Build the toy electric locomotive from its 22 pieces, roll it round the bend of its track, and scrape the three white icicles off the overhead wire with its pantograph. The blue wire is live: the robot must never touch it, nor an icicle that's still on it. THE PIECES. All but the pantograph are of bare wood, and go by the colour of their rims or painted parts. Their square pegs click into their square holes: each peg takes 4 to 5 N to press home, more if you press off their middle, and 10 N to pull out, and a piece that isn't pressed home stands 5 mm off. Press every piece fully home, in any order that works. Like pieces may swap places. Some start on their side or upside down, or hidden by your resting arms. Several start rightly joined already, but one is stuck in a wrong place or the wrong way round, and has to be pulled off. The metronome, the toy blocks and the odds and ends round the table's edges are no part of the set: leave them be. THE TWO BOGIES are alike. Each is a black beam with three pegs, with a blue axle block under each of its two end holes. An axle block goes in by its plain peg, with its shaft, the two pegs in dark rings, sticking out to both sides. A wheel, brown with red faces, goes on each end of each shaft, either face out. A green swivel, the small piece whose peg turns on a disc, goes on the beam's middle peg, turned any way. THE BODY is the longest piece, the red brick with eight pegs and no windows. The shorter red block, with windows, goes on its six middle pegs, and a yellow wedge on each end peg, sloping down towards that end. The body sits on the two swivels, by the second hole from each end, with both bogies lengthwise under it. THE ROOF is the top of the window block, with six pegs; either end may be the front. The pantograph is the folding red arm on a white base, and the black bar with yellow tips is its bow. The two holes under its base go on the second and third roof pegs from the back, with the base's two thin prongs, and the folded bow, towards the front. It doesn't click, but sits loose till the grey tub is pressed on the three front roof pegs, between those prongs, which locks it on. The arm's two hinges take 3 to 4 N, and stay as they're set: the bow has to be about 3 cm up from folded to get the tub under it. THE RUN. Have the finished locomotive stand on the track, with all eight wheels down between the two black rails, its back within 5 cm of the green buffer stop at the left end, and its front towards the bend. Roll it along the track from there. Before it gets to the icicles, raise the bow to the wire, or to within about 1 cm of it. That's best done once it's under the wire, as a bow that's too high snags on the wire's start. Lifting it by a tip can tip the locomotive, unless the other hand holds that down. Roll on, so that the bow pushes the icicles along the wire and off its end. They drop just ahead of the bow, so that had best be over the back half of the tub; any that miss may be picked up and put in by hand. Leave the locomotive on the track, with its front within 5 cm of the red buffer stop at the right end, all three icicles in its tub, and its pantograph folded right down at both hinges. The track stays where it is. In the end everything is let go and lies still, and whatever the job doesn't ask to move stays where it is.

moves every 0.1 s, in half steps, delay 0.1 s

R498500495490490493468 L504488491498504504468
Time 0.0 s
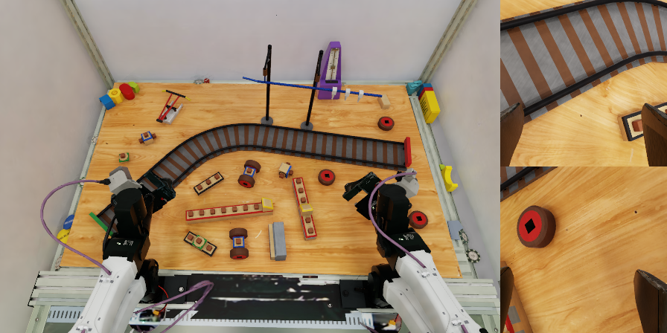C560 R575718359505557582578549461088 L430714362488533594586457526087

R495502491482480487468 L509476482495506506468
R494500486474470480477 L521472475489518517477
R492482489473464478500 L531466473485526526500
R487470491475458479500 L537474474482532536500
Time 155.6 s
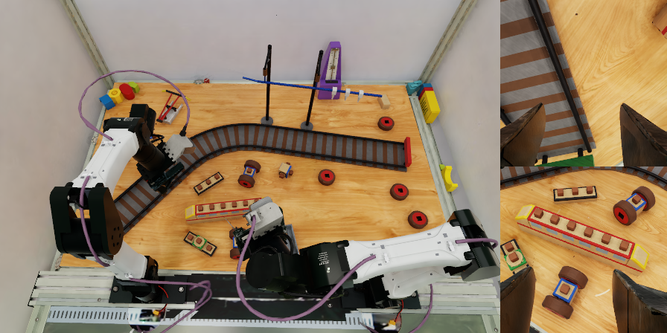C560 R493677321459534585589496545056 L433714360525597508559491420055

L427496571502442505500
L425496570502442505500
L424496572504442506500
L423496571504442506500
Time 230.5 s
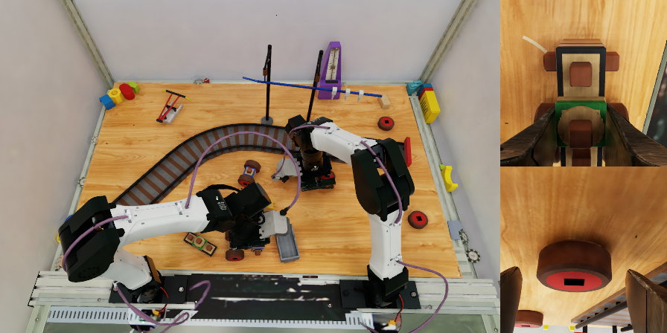C560 R552739377526596507484497599075 L495727320544590499502498400031

R500504504504506500500
R503504504504506500500
R503502504
R504502502
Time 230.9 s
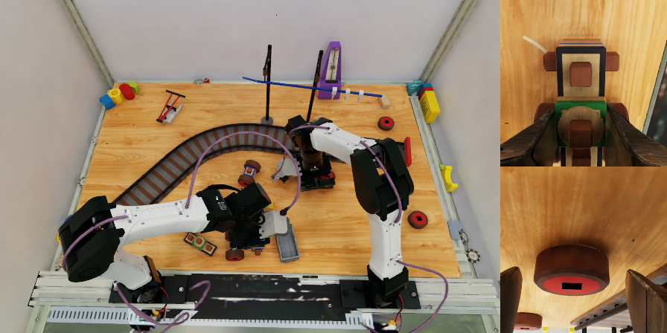C560 R551739377526596507484497599075 L495727320544590499502498400031

hold
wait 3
R502502501503504499464
R502500501501502498464
R500500500500502500473
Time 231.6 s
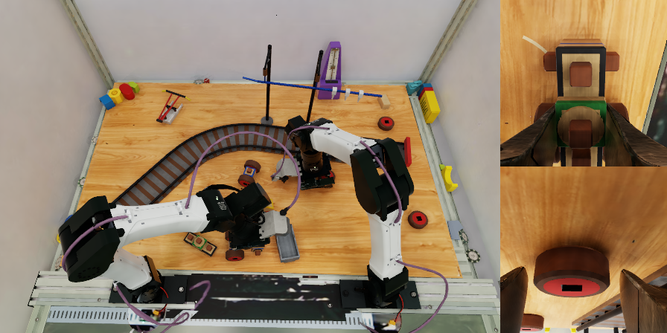C560 R552740377526596508485496599059 L495727320544590499502498400031

R502500501500502500489
R500500500500500500489
R500500500500500500489
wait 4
L500484500
L500468500
L500444504494494499490
L504422511492490494490
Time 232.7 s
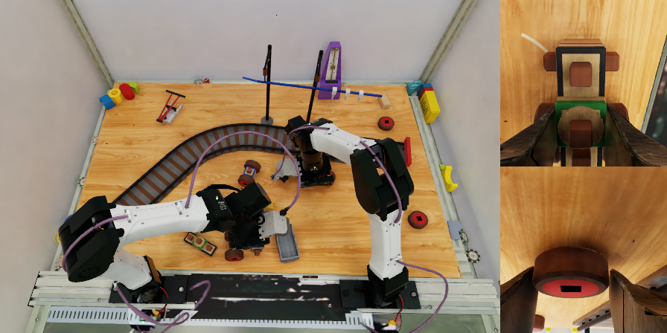C560 R552740377526596508486496599051 L494726320543590499502498400031

L507420521485478486490
L506432525477470480490
R500484500 L504450524469464478490
R500468500 L506460523465462476490
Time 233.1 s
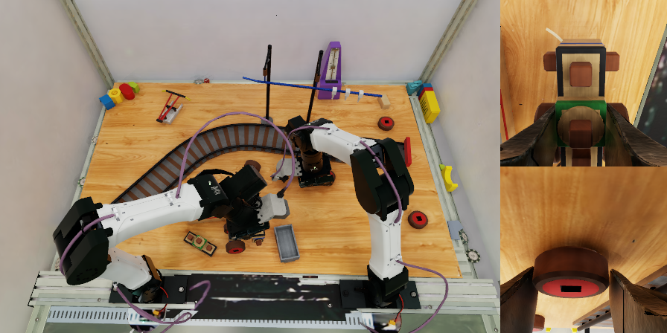C560 R552740377526596508486496599051 L495717324548588498512491401031

R511454519509502504490 L515460523464462473490
R521440535520506510490 L522458524466464470490
R525412539528504511490 L525458526468468469490
R527386536531502513490 L528462525470470470490
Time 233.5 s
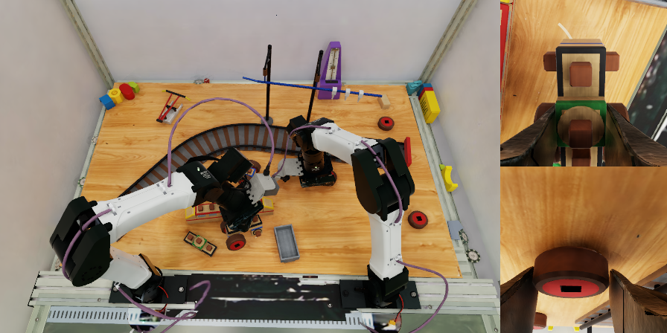C560 R554739377526596507488496599051 L493714329556583496531474409031

R521380526531498513490 L529464523474476472490
R520382510526494511490 L531466524476478472490
R523390498521492508490 L531470524476480472490
R528392485518492504490 L529472528476480472490
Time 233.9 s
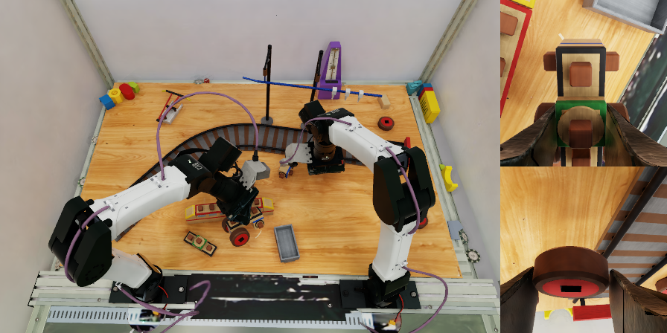C560 R557724382521596521491481598051 L494711333564577495541460418031

R528390476518490504490 L528472529474478472490
R524386469520488505490 L528474529474478472490
R524392465518486504490 L527474527473480473490
R491412464514476503490 L524476528471480472490
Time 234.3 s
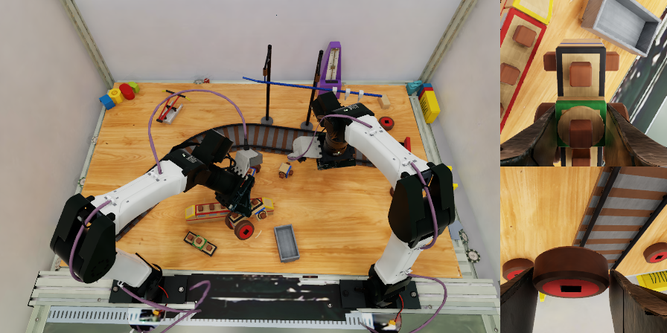C560 R560709379517594530489472595051 L496708338572570496547448429031

R459434466509466500490 L523476529468480471490
R444456473505464498490 L521478526471482472490
R425466476505460498490 L522478524471484472490
R419466478507460499490 L522478524469484472490
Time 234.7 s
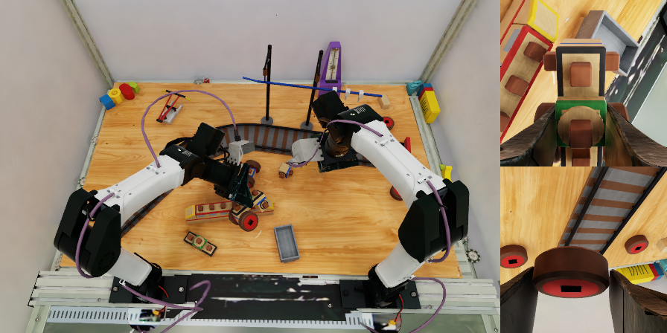C560 R555702374513593535478468592051 L497706343579562497549435442031

R425464481509462500490 L521480521471486472490
R419460478510460503490 L517482524469486472490
R419456478512460504490 L517482524468486471490
R424454478512462504490 L517480524469488472490
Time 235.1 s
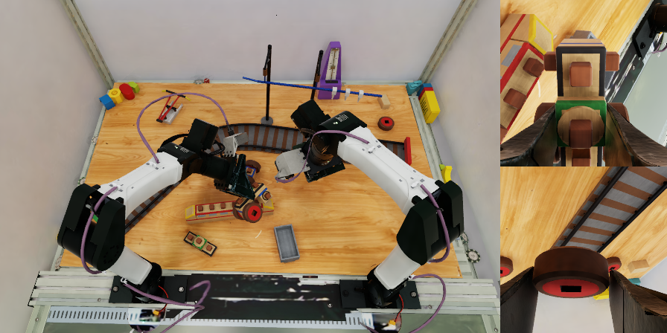C560 R543702370508593537461469587051 L498704348584554499547424455031

R419452474513460504490 L516482526468488471490
R417448470513460506490 L516480526466488470490
R422446473514462507490 L514480525468490471490
R419444469513462509490 L514480527468490471490
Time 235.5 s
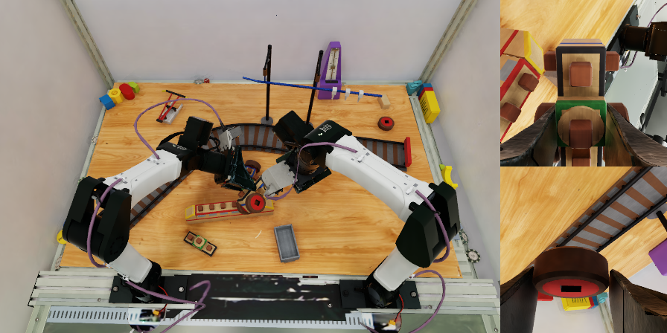C560 R532701364501592538445469578051 L499702353589545500543415470031

R421446466513462509490 L515480529468492469490
R424446465513462509490 L514482527468494469490
R430448466513464509490 L513492524473496473490
R441448471513470509490 L510496516478498476490
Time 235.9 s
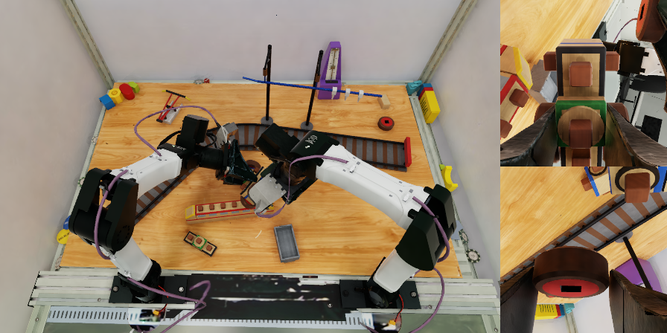C560 R521699357494592539432468566051 L499701359594535502535407486031

R452450476513474511490 L510500512484500479490
R457448483513478511490 L507500508486502482490
R464450487512482512490 L505500507490502484490
R468456498510486512490 L505496504493504488490
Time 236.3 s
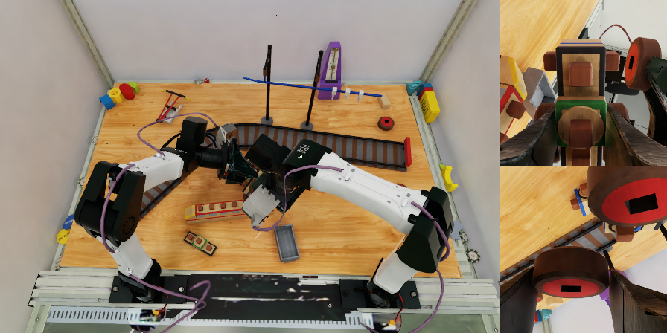C560 R515699352490592539425467558051 L500702362596529502529404495031

R471462506510488512490 L503496499496504489490
R472466511510490512490 L504494497497506492490
R471472515510490512490 L503496495498506495490
R467476517510492512490 L501498494498506495490
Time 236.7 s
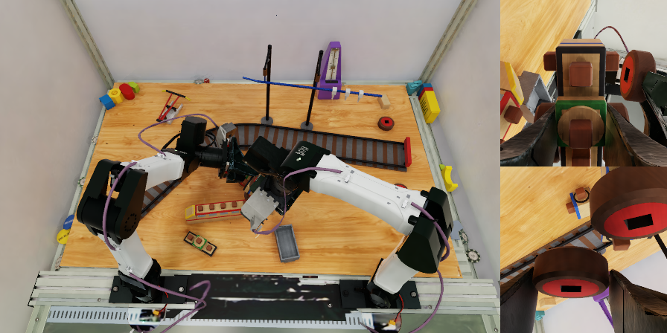C560 R514698352489591539424467555051 L500702362596527503527404496031

R470478516510492512490 L501498494498506495490
R472478515508492511490 L501498494498506495490
R476480513506494510490 L501500494498506495490
R478480509507494508490 L501500494498506495490
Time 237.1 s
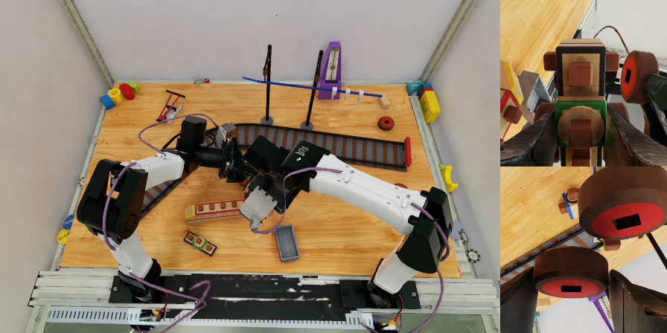C560 R512698352487591540423465554051 L500702362596526502526404496031

R478480509505494507490 L503500495498506495490
R479480510505494507490 L503500495498506495490
R479480510505494507490 L502500496498504495490
R479480510507494508490 L502500496498504495490
R479480510507494508490 L501500494498504495490
R479480510506494510490 L501500494497506496490
R480480508505496507490 L501500494497506496490
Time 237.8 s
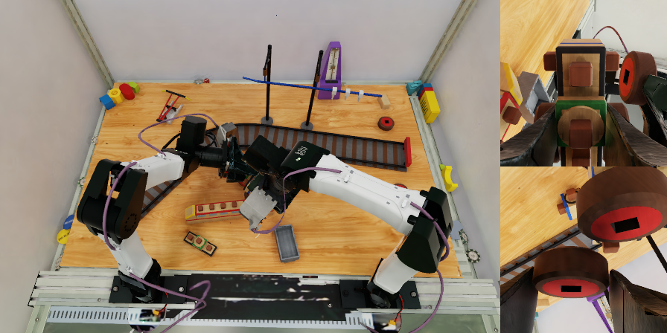C560 R512698353487590541423465554051 L500702363597526503526404496031

R480480508505496507490 L501500494497506496490
R483480507505496507490 L501500494497506496490
R483480507505496507490 L501500494497506496490
R481480506505496507490 L501500494497506496490
R483480507505496507490 L501500494497506496490
R483480507505496507490 L501500494497506496490
R482480509505496507490 L502500496497504496490
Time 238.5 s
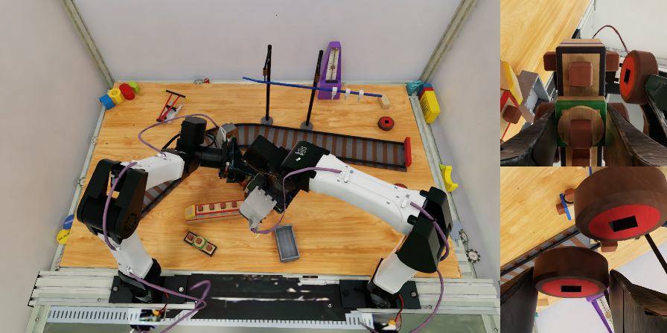C560 R512698353487590541423465553051 L500702362597526502526403497031

R483480507505496507490
R483480507505496507490
R483480507505496507490 L500494500
R481480506505496507490 L502496501
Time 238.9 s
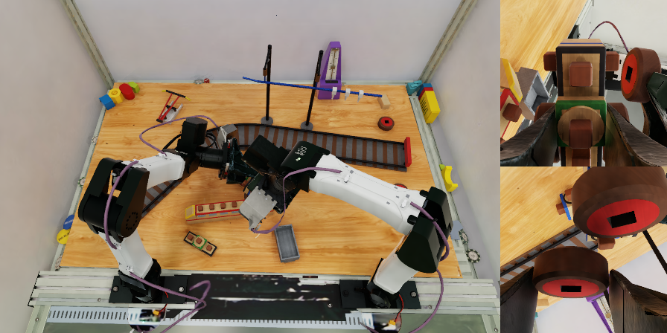C560 R512698353487590541423465553051 L500702362597525500525403498031

R483480507505496507490 L501496503
R483480507505496507490 L501496503
R483480507505496507490 L501496503
R483480507505496507490 L501496503
R480484513505494507490 L501496503
R480488517506494505490 L501496503
R484496519506494505490 L501496503
R488504521505496503490
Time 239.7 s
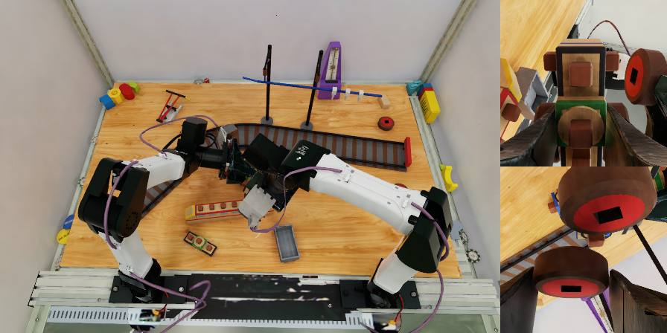C560 R510697354484589542423462551051 L500702362597525500525403498031

R491504518
R494508517
R497512519503498499490
R500510518
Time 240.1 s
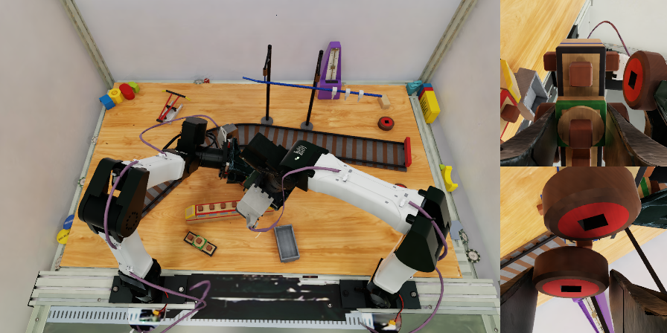C560 R509697355482588543422460549051 L501702362597524500524403497031

R502508514
R503508508
R504508506
R504508506
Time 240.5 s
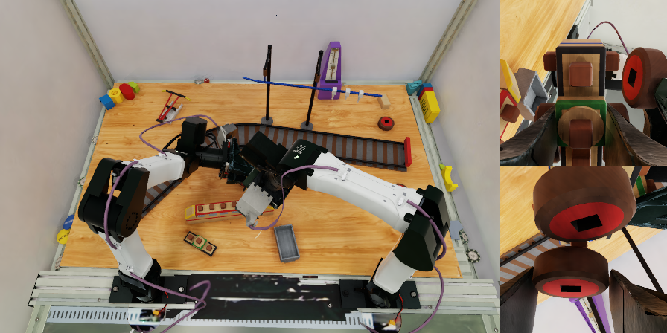C560 R508697357482588544422460548051 L501702362597524500524403497031

R505508504
R505508504
R505508504
R505508504
R506508505
R505508504
R505508504
R504508502
R504508502
R504508502
R504508502
R504506500
R504506500
R504506500
R504506500
R504506500
R504506500
R503506499
R503506499
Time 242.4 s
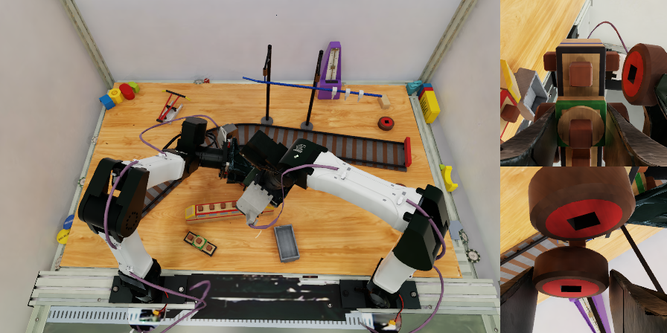C560 R508697357482588544422460548051 L501702362597524500524403497031

R503506499
R503506499
R501510503
R499512506
R499514506
R498516508
R497516510
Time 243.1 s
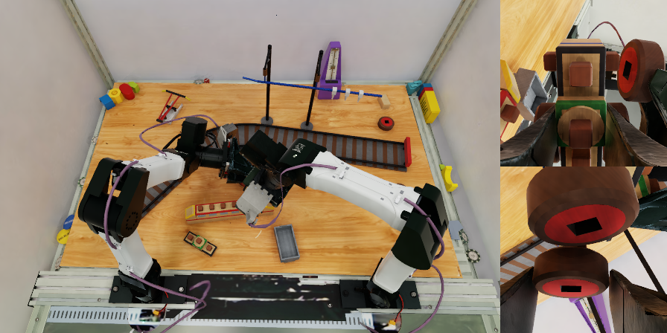C560 R508699358482588544422460548051 L501702362597524500524403497031

R497514510
R497510505
R497508501
R496504498
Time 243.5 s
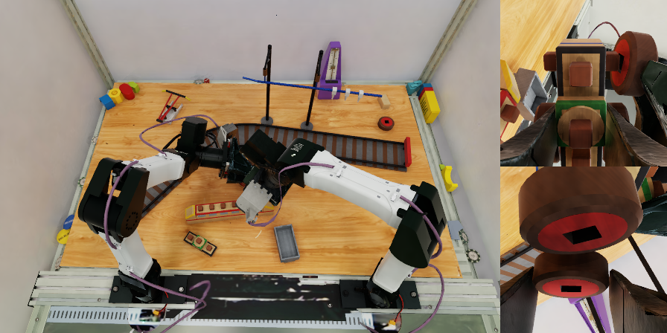C560 R508700360483588545422460548051 L501702362597524500524403497031

R499504497
R499504497
R499504497
R499504497
R499504497
R499504497
R499504497
R499504497
R499504497
hold
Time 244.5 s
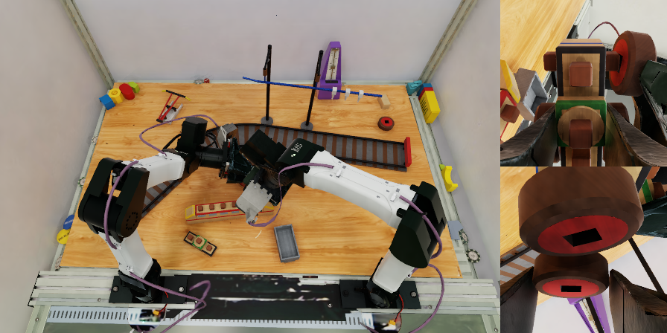C560 R508700360483588545422460548051 L501702362597524500524403497031

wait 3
R496500503
R493500505
R493498510
R491498513
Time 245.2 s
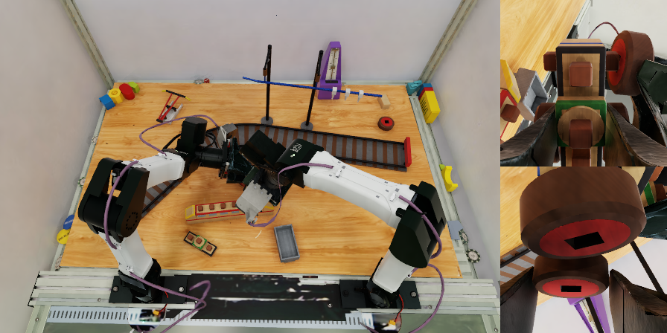C560 R508701360483588545422460548051 L500702362597525500525403498031

R492496516
R491492518 L502498496
R493490514 L503496495
R495490511 L503494495
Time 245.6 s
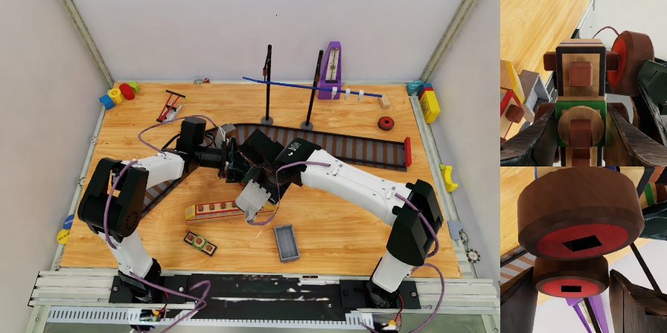C560 R508702361483588544422461548051 L500703363597526502526403499031

R494492508 L503494495502504496490
R495494506 L504494493502504496490
R494496508494500499490 L504494493502504496490
R494496508487498498490 L504494493502504496490
R494496508487498498490 L504494493502504496490
R495496502491496500490 L502494492502506496490
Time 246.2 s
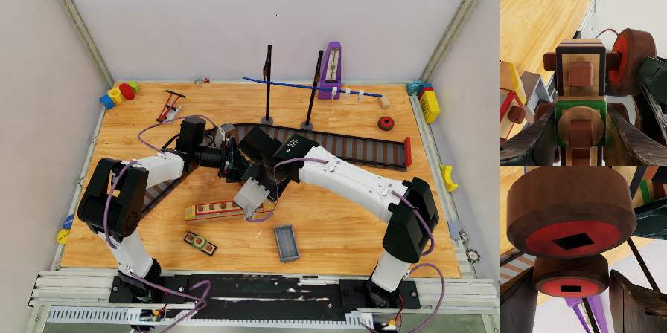C560 R507702363484589543421462549051 L500703363596526503526404498031

R499496497494498499490 L503494490500506496490
R500492496 L503494490500506496490
R500492496 L503494490500506496490
R502492496 L503494490500506496490
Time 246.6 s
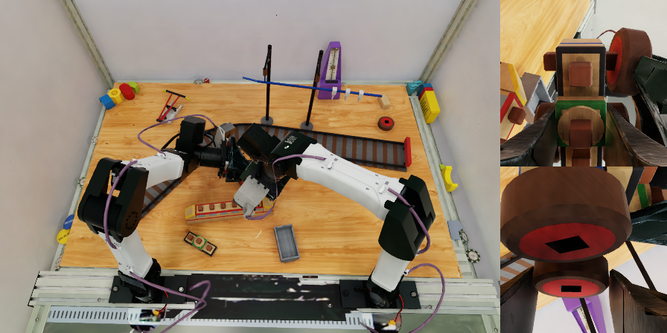C560 R507702363484590541421464549051 L500703364596526503526404498031

R500492496 L503494490500506496490
R500492496 L503494490500506496490
R500492496 L503494490500506496490
R500492496 L503494490500506496490
R500492496 L503494490500506496490
R501494498 L503496490
L502498492
L502500492
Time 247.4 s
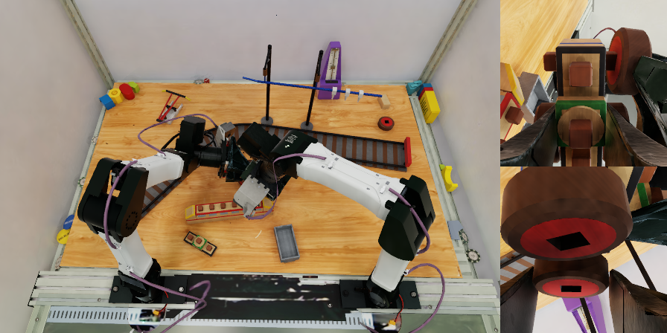C560 R507701363484590540421464549051 L500702363597525503525403497031

L502500492
R501500498491498500490 L502500492
R499502497487496498490 L502500492
R500504496483494498490 L501502494
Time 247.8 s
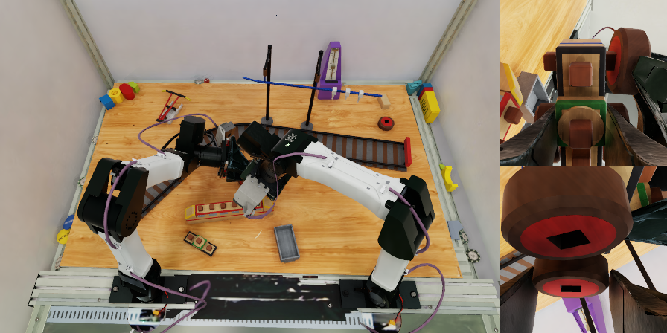C560 R507701362484591539421465550051 L500702363597524502524403496031

R500504496482494496490 L501502494
R501504494479494497490 L501502494
R501506494480492495490 L501504494
R501504494486494497490 L501504494
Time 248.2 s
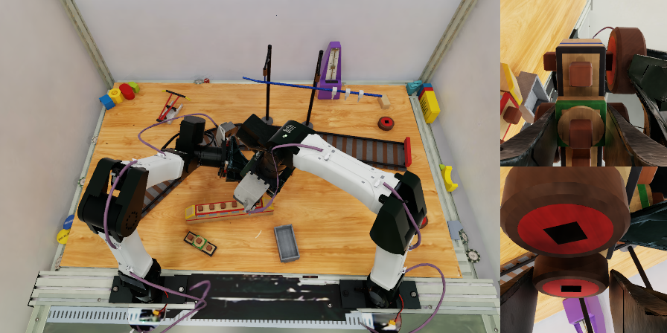C560 R507701362484594530419470551051 L500701363597524502524403496031

R501504494490494497490 L501504494
R499514488492496498490 L502492492501504498490
R498522486490496497490 L504480491505508494490
R495530482487496498490 L504470491509510491490
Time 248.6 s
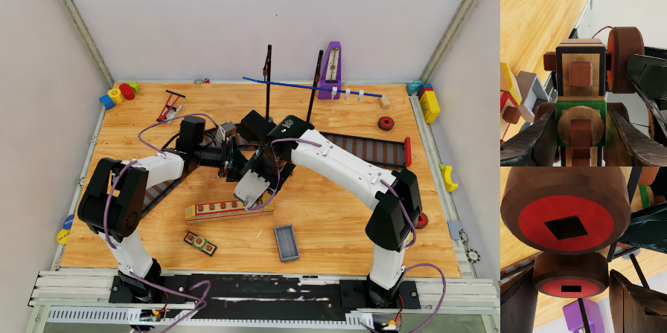C560 R507701362484595526418473551051 L500701363597524501524403496031

R496534480486496497490 L505464489510510489490
R494538479486496497490 L506460492512512488490
R497536483488496496490 L505460494512510488490
R496538480487496496490 L508454493515512487490
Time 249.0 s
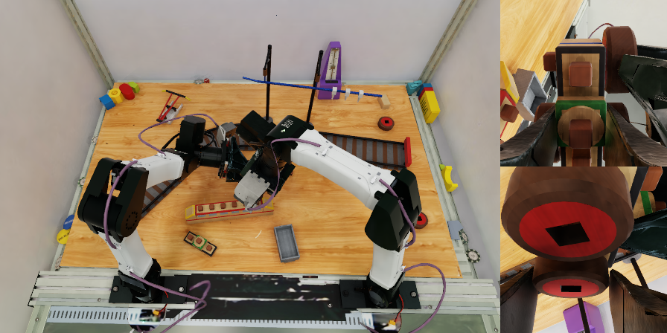C560 R507702361484596525418473551051 L500701362597523500523403496031

R495544478484496497490 L509448491517512484490
R494548475482496496490 L509444491520514483490
R493552474482496496490 L510438489520516481490
R493552474482496496490 L509438491520516481490
R493552474482496496490 L509438491520516481490
R493552474482496496490 L510438489520516481490
R493552474482496496490 L509438491520516481490
R493552474482496496490 L509438491520516481490
R493552474482496496490 L509438491520516481490
R493552474482496496490 L509438491520516481490
R493552474482496496490 L509438491520516481490
R494542479487496496490 L508454493516512486490
R496534485488496496490 L505466494512508490490
R497530487490498497490 L504476495508506493490
R497530487490498497490 L504476495508506493490
R498524490493498496490 L504482497506504496490
R497520492495498497490 L501488498504502497490
R498518495496498498490 L501494498503502499490
R499514497498500499490 L500500500500500500490
R501510498 L500506500498498504490
R500506500501500498490 L499510502497498505490
R500506500501500498522 L499510502
R500508500501500498522 L499510502
R500508500501500498519 L499512502497496505490
R498506499 L494530508494488513490
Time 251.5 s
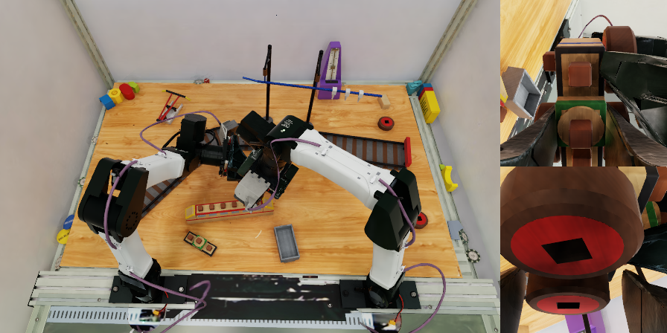C560 R507702362485596525418474551070 L501698361598519496519402493031

R496506498 L492536512493486514490
R496506498 L492536512493486514490
R496506498 L492536512493486514490
R496506498 L492536512493484514490
R496506498 L492536512493484514490
R496506498 L492536512493486514490
R496506498 L492536512493486514490
R496506498 L492536512493486514490
R499506497 L492536512493484514490
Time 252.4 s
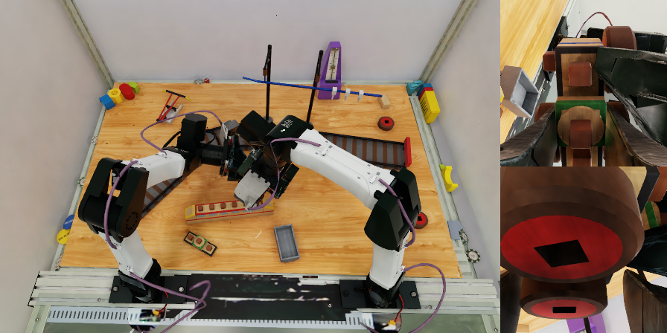C560 R507702362485596525418474551071 L501698361598518495518402493031

R499504497 L492536512493484514490
R499506497 L492536512493484514490
R499506497 L491536513493486514490
R499506497 L492536512493486514490
R499504497 L492534512493486514490
R499504497 L492534512494486513490
R499504497 L493534514494486513490
R502502496 L493534514494486513490
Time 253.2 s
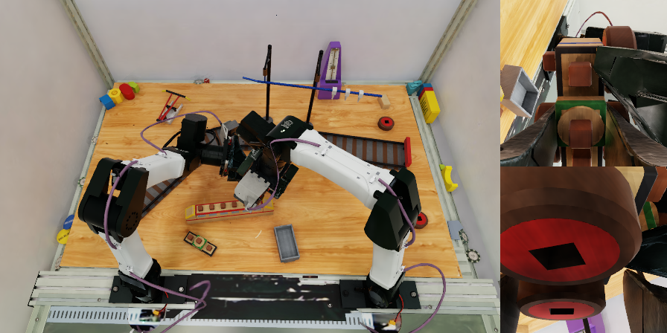C560 R507702362485596525418473551071 L501698361598519495518402494031

R502502496 L493534514494486513490
R502502496 L493534514494486513490
R502502496 L491534513494486513490
R502502496 L493534514494486513490
R502502496 L494532513494486513490
L493530514494486513490
L493530514494486513490
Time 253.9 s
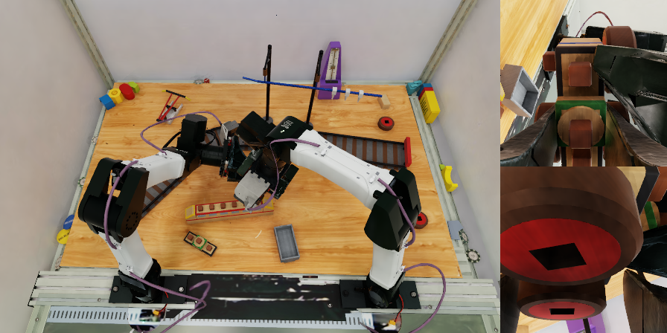C560 R507703362485596525418474551071 L501698360598519495519402494031

L493530514494486513490
L493530514494486513490
L493530514494486513490
L493530514494486513490
R504484495 L493530514494486513490
R506468492 L494528513495488511490
R510442489 L496520507496492509490
R512416488 L497512505497494505490
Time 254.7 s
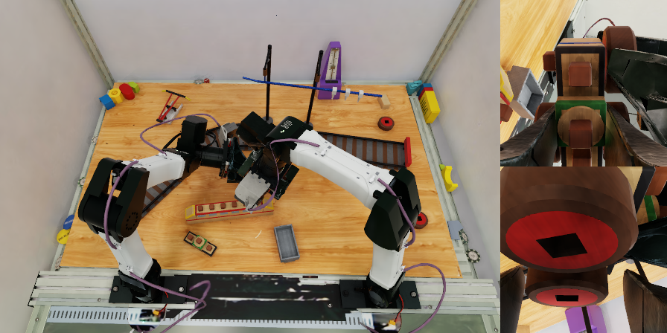C560 R508702361486596524418475551071 L501700361597522498522403496031

R536412491499510502505 L498508504
R564428487496518500505 L498506504
R576454486490522497500 L498504504
R590468489491530500500 L490500506
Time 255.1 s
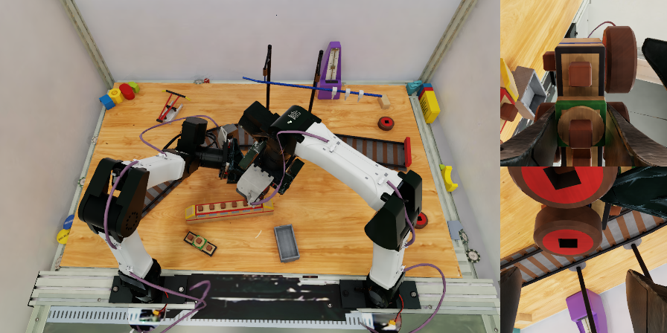C560 R511694361487596524419475553076 L501702361597524499524403498031

R596474491494534504500 L481496506497496501490
R599484489495538506500 L471494508493496501490
R604498489493540505500 L463490511486492502490
R598506490493540505500 L462486510479492501490
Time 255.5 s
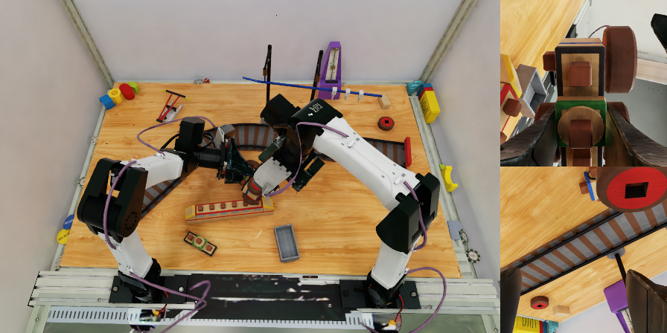C560 R524693362492597522428479566076 L498702362597525501525403501031

R592510494495538506500 L464480509475492501490
R561502499498528508500 L475480506480496499490
R558500500500528509500 L477474506479496498490
R561502503500530509500 L478470509475494497490
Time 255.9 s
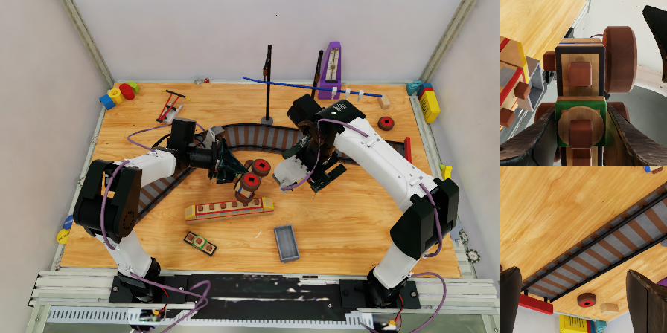C560 R538697361496598517439484578076 L493703364596529504528405513031

R576510499498536508500 L473466514471492495490
R562502501501530507500 L479466510477494493490
R559500502503528508500 L480466508477494493490
R559502502502528510500 L480464508474494494490
